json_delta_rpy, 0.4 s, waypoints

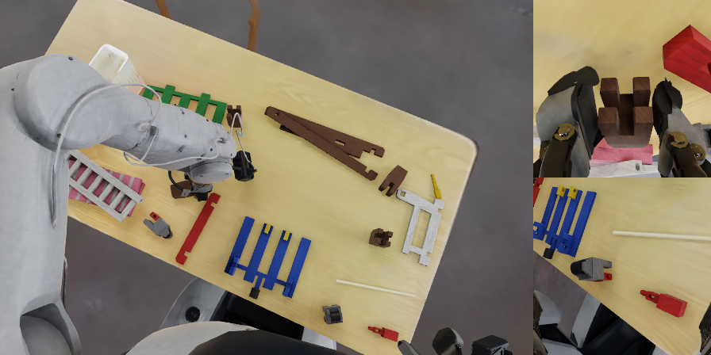R 205 -279 145, 55 67 -49, 38 -73 -56, 120. L 318 275 15, -14 21 -97, -83 -56 0, 36. Camera 204 42 920, 22 9 -97, 39 -92 0

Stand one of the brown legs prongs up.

{"right": {"position": {"x": 0.2, "y": 0.2, "z": 0.1}, "rotation": {"roll": 0.0, "pitch": -0.1, "yaw": 0.0}}, "left": {"position": {"x": -1.0, "y": -0.1, "z": 4.3}, "grip": 0.00}}
